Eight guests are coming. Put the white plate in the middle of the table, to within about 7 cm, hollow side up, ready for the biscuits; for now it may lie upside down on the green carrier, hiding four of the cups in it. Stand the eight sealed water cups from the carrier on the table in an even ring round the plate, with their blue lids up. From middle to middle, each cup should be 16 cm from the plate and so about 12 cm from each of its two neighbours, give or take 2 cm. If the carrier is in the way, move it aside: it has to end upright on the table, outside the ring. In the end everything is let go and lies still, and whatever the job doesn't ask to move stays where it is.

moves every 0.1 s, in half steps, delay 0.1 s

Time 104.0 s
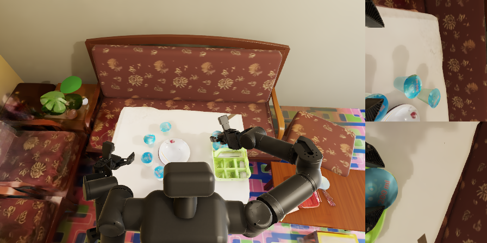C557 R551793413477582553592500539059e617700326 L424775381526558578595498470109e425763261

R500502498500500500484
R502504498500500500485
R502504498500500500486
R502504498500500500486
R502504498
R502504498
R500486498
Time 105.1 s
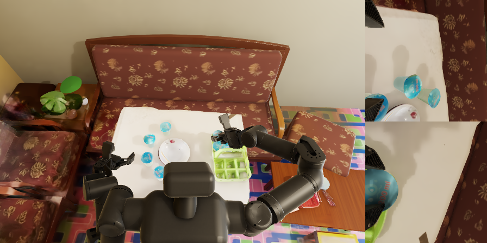C557 R551786411478583552592500539056e618697325 L424775381526558578595498470109e425763261

R499426512
R499454508
R497476508
R498492504
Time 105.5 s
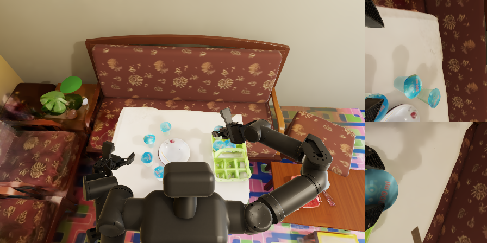C557 R551778412478582553592500539056e619693323 L424775381526558578595498470109e425763261

R498492504
R498492504
R498492504
R498494504
R498496504
hold
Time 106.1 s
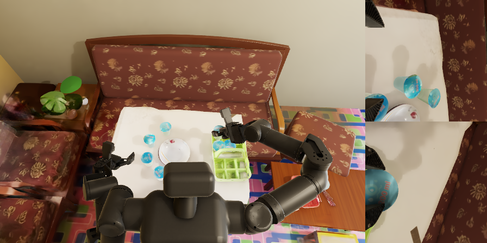C557 R551777412478582553592500539056e618692324 L424775381526558578595498470109e425763261

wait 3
R480482507500484500490
R461464516500468500490
R452466529502464500490
R452484533502464500490
R448504529500464498490
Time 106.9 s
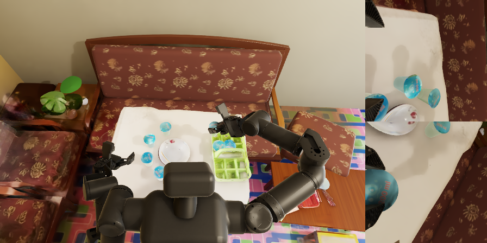C557 R541772416464581545579501561056e614690329 L424775381526558578595498470109e425763261

R444512530500464498490
R437514526500468498490
R437516524500474498490
R435518516498484500490
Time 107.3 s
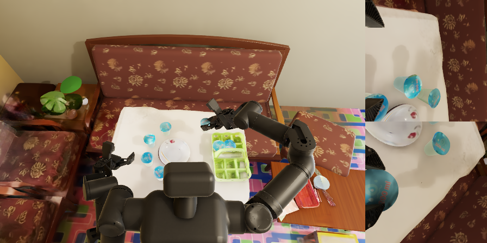C557 R528772422455581536562500578056e605689338 L424775381526558578595498470109e425763261

R435522512498492500490
R434522506
R430518506500496500490
R434522506500494500490
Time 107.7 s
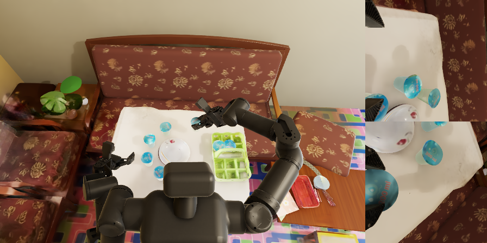C557 R515776425453581534559500581056e595691345 L424775381526558578595498470109e425763261

R436530504
R448542503498496498490
R458548501
R478536499498498500490
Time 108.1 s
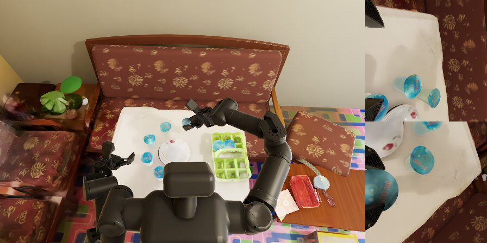C557 R503781426452581533556500583056e587694349 L424775381526558578595498470109e425763261

R492538497
R498538500500498500490
R498540496
R500536494
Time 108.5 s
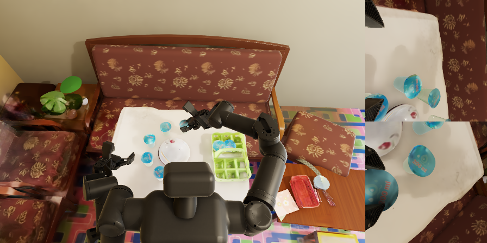C557 R501788426451581532555500584056e584697350 L424775381526558578595498470109e425763261

R500522496
R502518498498498498490
R502518498
R502520498
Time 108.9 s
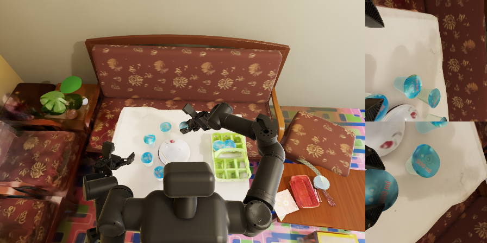C557 R501790426451582531554500584056e583699351 L424775381526558578595498470109e425763261

R502522496
R504522496
R504520496
R504514498500498500514
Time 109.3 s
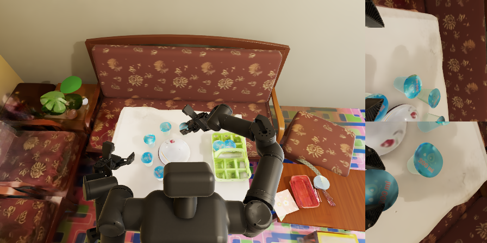C557 R501793426451582531554500584056e583700351 L424775381526558578595498470109e425763261

R502510498500498500514
R504508498500500500511
R504508496
R506510496
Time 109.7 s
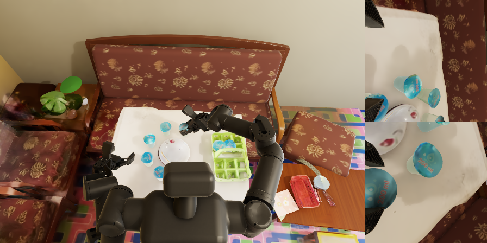C557 R501793427451581532553500585069e583701351 L424775381526558578595498470109e425763261

R504510494
R504506496
R502504498
R502504498
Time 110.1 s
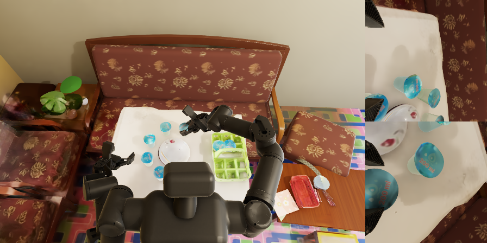C557 R501794426451581531553500585069e583701351 L424775381526558578595498470109e425763261

hold
hold
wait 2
R504470498500486498500
R510442493500472496500
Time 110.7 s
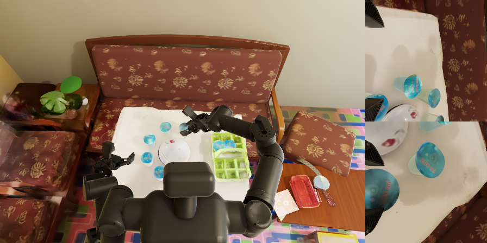C557 R501794424450582528550501587069e583699350 L424775381526558578595498470109e425763261

R524428499504466494500
R536438494504464494500
R553466487502464496500
R565484482502466496500
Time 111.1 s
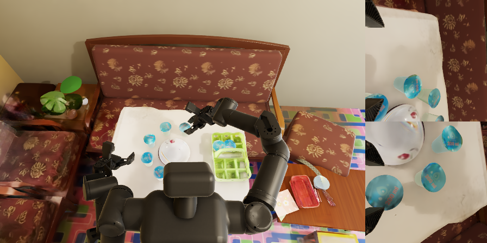C557 R508782422447583515524498597069e587692349 L424775381526558578595498470109e425763261

R573498477502470494500
R569498478502470496500
R567498478502468496500
R571498480502468496500
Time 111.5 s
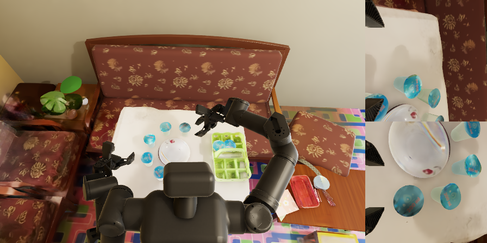C557 R522783416448585502500498600069e594690346 L424775381526558578595498470109e425763261

R571498482502470496500
R571498482502470496500
R569498482502470496500
R569500482502470496500
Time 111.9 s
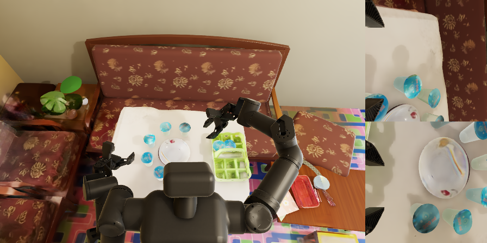C557 R536782411451587491476497597069e598691343 L424775381526558578595498470109e425763261

R569504478500470494500
R567504478500470494500
R565502480502472496500
R565502480502472496500
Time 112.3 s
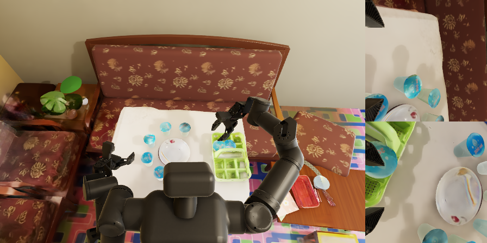C557 R549783406458589481454497589069e599694343 L424775381526558578595498470109e425763261

R565504480500472496500
R559504482500474496500
R533502490500484498500
R526500492502488498500
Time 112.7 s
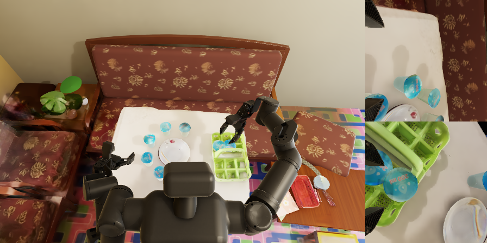C557 R561783402464590474440499580069e599698343 L424775381526558578595498470109e425763261

R529500490502484498500
R532500492500484498500
R520500495500490500500
R512500497500494500500
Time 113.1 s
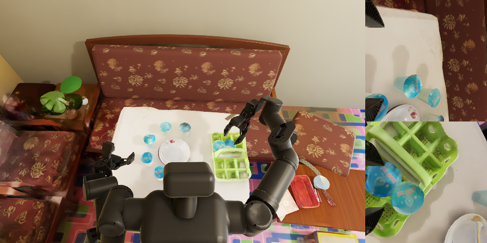C557 R566783400468590471432499573069e597701344 L424775381526558578595498470109e425763261

R514498495500492500500
R512500497502492500500
R512500497502494500500
R512498497500494498500
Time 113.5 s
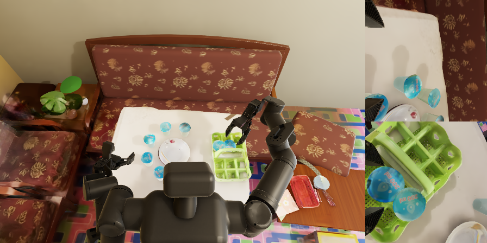C557 R569783399470590470428499570069e596703344 L424775381526558578595498470109e425763261

R512498497500494498500
R508500498
R504500500
hold
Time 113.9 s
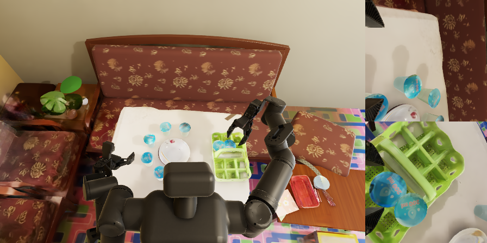C557 R571784398472591469426500568069e595703345 L424775381526558578595498470109e425763261

hold
hold
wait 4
R494522494
R487544489
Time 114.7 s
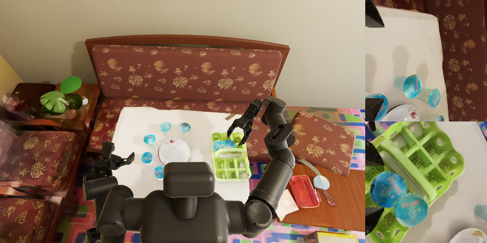C557 R570784399471591470427499568069e595704345 L424775381526558578595498470109e425763261

R487550483
R489544483
R493532488498498500493
R495522490498498500493e494512500
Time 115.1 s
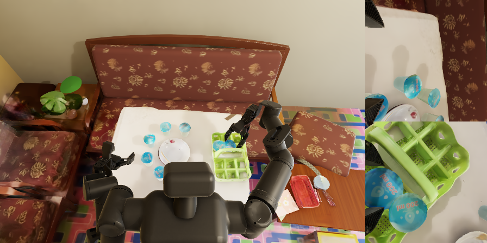C557 R568793396471590469426500567068e594706344 L424775381526558578595498470109e425763261

R498512496500500500474
R500502498500500500477
R504500500500500498484
R502502500500500498488
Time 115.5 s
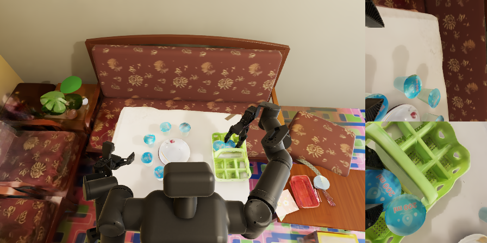C557 R567794395471590469426499567054e594708345 L424775381526558578595498470109e425763261

R502502498500500498489
R504502498500500500489
R502502500500500500489
hold
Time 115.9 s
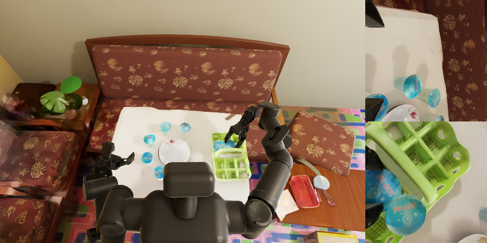C557 R567794395471590469426499567053e594707344 L424775381526558578595498470109e425763261

hold
R502484502
R502468504
R501442510
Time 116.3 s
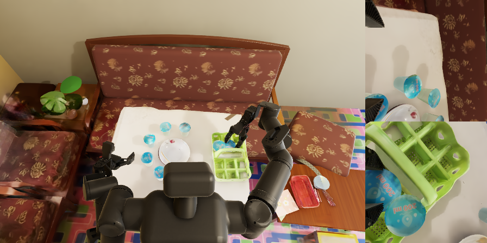C557 R568792395472590468426501567053e595705344 L424775381526558578595498470109e425763261

R497424516
R497424518
R497432516
R497458510
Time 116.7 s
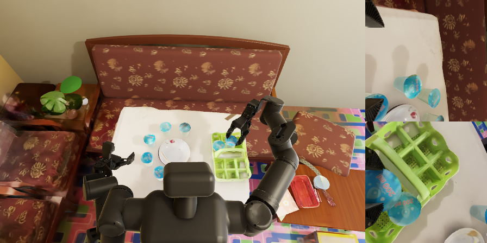C557 R568780397472590467426501567053e597699344 L424775381526558578595498470109e425763261

R497480508
R498494504
R498494504
R496494502
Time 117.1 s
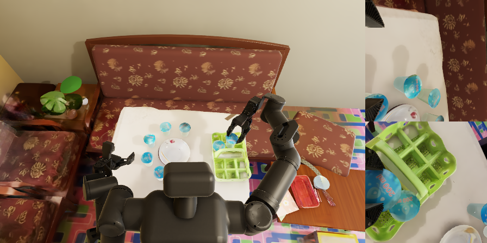C557 R568778397472591468426501567053e598698343 L424775381526558578595498470109e425763261

R496494502
R498496504
R500496504
hold
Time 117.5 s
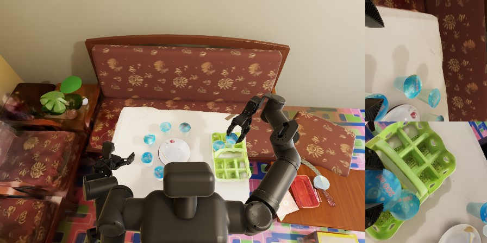C557 R568777398471590468426500567053e599696343 L424775381526558578595498470109e425763261

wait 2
R482462501500508500490
R464426502500516500490
R444436509502516500490
R434468508502514500490
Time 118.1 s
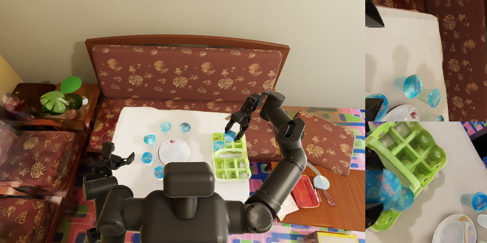C557 R561767399468591472433500574053e601690341 L424775381526558578595498470109e425763261

R430498502500510500490
R430508504500510500490
R430512504500510500490
R430512504500510500490
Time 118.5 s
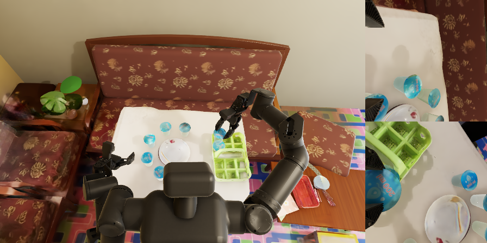C557 R547768400466590474439500579054e600685342 L424775381526558578595498470109e425763261

R432514504500510500490
R432516504500510498490
R436522504500512498490
R436528504500514500490
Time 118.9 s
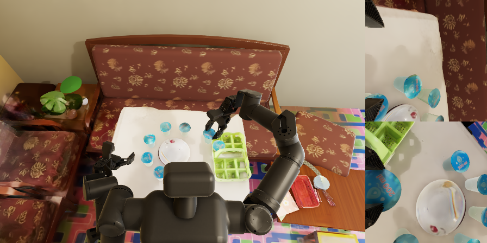C557 R533772402464591478447500585054e595684345 L424775381526558578595498470109e425763261

R448542503498514500490
R458554499498510500490
R476560497498510500490
R490558497500510500490
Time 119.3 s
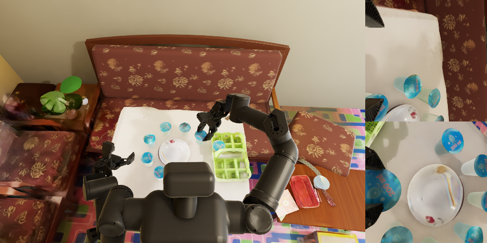C557 R523780403462590481454499589054e591687347 L424775381526558578595498470109e425763261

R500542496500506498490
R502536494498504498490
R500534498
R504534500500504500490
